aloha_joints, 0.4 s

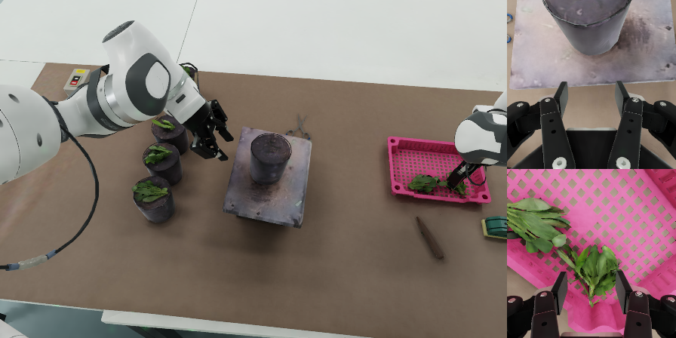R joints -32 10 24 -126 -5 136 -47, 543 -484 40, 0 0 -100, 67 -74 0, 52. L joints -26 -2 1 -123 -36 124 96, 495 123 173, -6 -49 -87, -99 11 0, 55. Camera -10 5 864, 54 6 -84, 9 -100 -1
[-0.450, -0.031, 0.024, -2.140, -0.628, 2.160, 1.672, 0.63, -0.558, 0.169, 0.410, -2.204, -0.090, 2.368, -0.813, 0.59]

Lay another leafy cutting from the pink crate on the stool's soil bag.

[-0.450, -0.031, 0.024, -2.140, -0.628, 2.160, 1.672, 0.64, -0.556, 0.180, 0.407, -2.216, -0.100, 2.390, -0.807, 0.59]
